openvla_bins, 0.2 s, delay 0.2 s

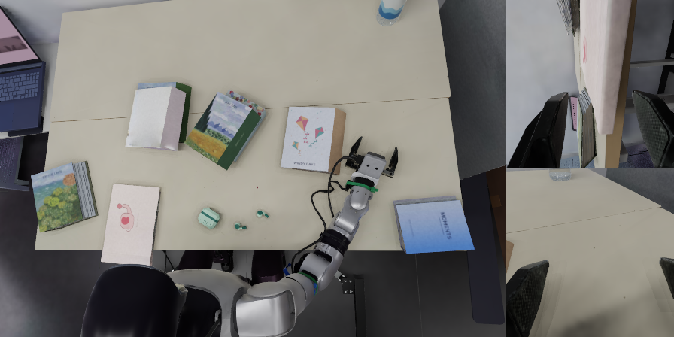R 321 -59 823, 41 -85 32, 90 34 -26, 82. L -367 288 873, 10 -94 33, 13 34 93, 47. Camera 870, -15 -19 -97

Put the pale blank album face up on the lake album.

128 128 128 128 128 128 255 129 128 129 127 127 128 144
